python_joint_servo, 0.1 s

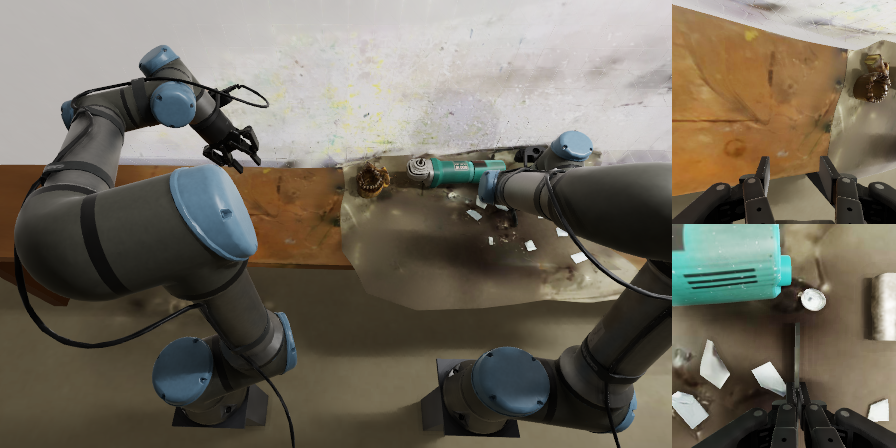R joints -97 -109 -121 -32 92 -7, 514 -482 21, 18 1 -98, 2 -100 0, 6. L joints -68 -95 -102 -87 70 17, 500 254 204, -6 -42 -90, 14 -90 41, 51. Camera -134 1 953, 52 3 -85, 3 -100 -1
right.servo_j([-1.685, -1.899, -2.112, -0.553, 1.611, -0.131])
right.gripper.move(0.006)
left.servo_j([-1.192, -1.659, -1.787, -1.519, 1.216, 0.305])
left.gripper.move(0.051)

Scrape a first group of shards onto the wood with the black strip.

right.servo_j([-1.657, -1.889, -2.122, -0.560, 1.621, -0.113])
left.gripper.move(0.050)
